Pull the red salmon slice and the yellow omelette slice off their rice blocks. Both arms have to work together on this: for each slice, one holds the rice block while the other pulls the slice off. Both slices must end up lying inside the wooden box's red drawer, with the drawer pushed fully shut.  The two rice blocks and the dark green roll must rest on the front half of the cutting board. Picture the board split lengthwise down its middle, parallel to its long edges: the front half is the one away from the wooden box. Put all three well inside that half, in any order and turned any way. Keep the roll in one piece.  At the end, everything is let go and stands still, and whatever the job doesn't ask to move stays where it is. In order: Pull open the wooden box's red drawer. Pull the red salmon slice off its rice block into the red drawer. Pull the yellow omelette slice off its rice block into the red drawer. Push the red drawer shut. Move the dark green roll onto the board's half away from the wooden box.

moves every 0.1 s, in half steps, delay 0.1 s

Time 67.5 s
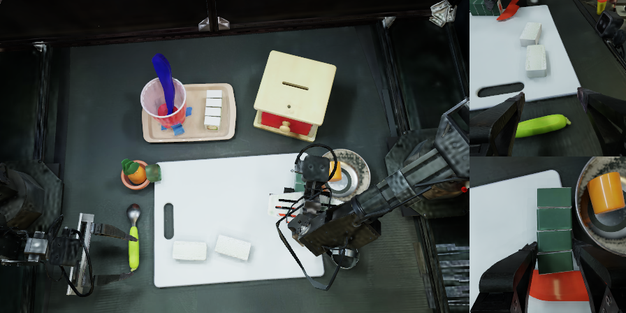C572 R535713296509583555599498487037 L447704260593536494494499400060

R464438459500494502490
R453458438498490502490
R453478423498486502490
R455494422498486500490
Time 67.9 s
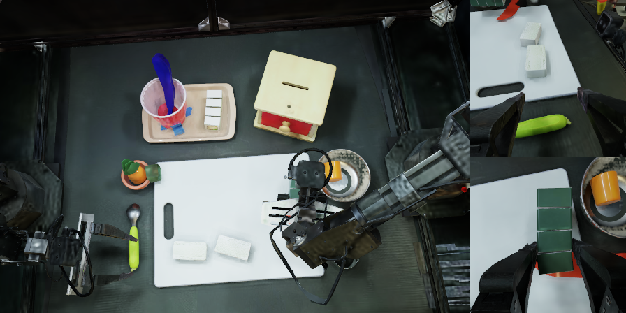C572 R530705290507583555600499490037 L447704260593536494494499400061

R467496445500490500490
R467496445500490500490
R461496438500490500490
R458496432500488500490
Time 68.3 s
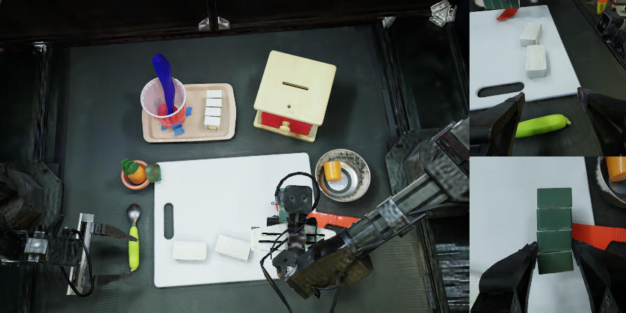C572 R524705279503583556600498496037 L447704260593536494494499400061

R469496447498490500490
R472500455498492502490
R473504461498494502490
R475506464500494500490
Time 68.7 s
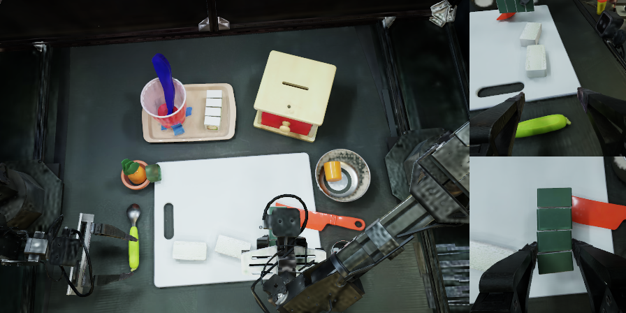C572 R519706270501583556600498501037 L447704260593536494494499400061

R479504468500494500490
R484506480
R489508489
R491510493
